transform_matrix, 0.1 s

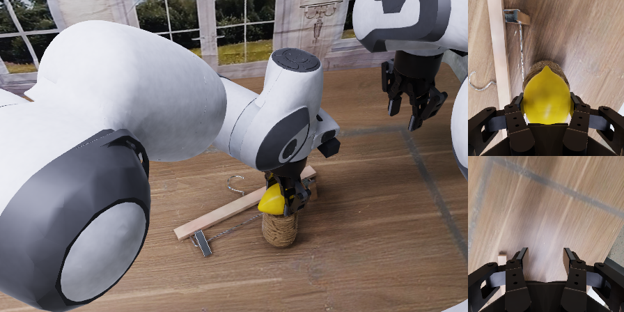R 471 -409 254, -11 -6 -99, -94 -33 12, 45. L 403 -162 139, -2 0 -100, -94 -34 2, 52. Camera -89 13 879, 63 -11 -77, -17 -99 0
right matrix: 0.332 -0.937 -0.109 0.471 -0.943 -0.328 -0.058 -0.409 0.019 0.122 -0.992 0.254; gripper: 0.045
left matrix: 0.338 -0.941 -0.020 0.403 -0.941 -0.338 -0.004 -0.162 -0.003 0.020 -1.000 0.139; gripper: 0.052

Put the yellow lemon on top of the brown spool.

left matrix: 0.342 -0.940 -0.002 0.404 -0.940 -0.342 0.006 -0.163 -0.007 -0.001 -1.000 0.138; gripper: 0.013
